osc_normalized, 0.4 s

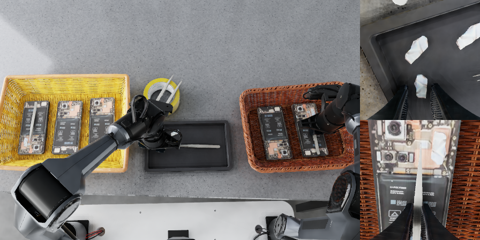R 272 -400 34, 0 1 -100, 5 -100 -1, 8. L 241 61 18, -2 1 -100, -28 -96 -1, 24. Camera -1 4 861, 35 -2 -94, -2 -100 1

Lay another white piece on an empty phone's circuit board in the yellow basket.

[-0.004, 0.001, -0.003, 0.000, 0.000, 0.000, 0.97, 0.001, 0.000, -0.003, 0.000, 0.000, 0.000, 0.51]
